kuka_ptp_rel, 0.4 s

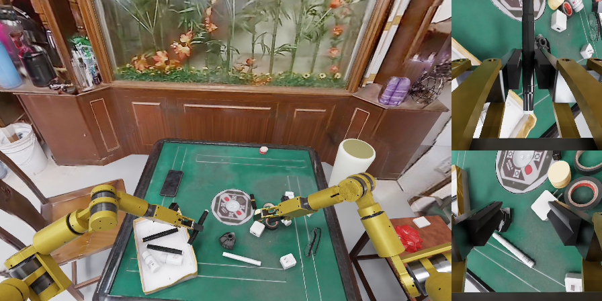R joints -48 59 73 -86 58 89 23, 555 -153 117, 25 52 -81, 27 -85 -46, 57. L joints 37 71 -42 -94 -52 76 -53, 497 92 121, 25 -60 -76, -35 -79 50, 15. Camera -24 -21 975, 74 2 -67, 6 -100 3

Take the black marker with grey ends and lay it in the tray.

R: PTP_REL {A1 7.74, A2 -3.97, A3 -5.32, A4 11.47, A5 -2.22, A6 3.87, A7 -22.18}
R: GRIP(58.4)
L: PTP_REL {A1 -8.42, A2 -6.52, A3 4.38, A4 3.13, A5 -8.86, A6 6.86, A7 27.40}
L: GRIP(0.0)
